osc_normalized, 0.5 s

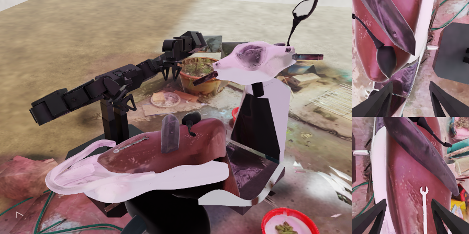R 498 -217 967, 44 42 -79, 87 -1 48, 68. L 456 81 1000, 24 -26 -93, -96 -19 -20, 54. Base. Camera 1512 -925 1757, -59 58 -56, 70 71 0

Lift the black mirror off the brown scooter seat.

[0.248, -0.318, -0.132, -0.115, 0.236, -0.071, -0.07, 0.726, -0.194, -0.087, 0.007, 0.196, 0.400, -0.09, 0.000, 0.000, 0.000]
